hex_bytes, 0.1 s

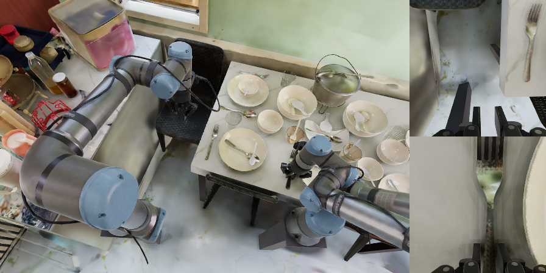R 400 1033 374, 0 100 0, 95 0 -32, 22. L -94 816 557, -4 99 -13, 95 0 -31, 19. Camera 1049, 0 87 49, 100 0 0

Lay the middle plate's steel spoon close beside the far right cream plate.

8008017D0800800800C19800800800800800800C85
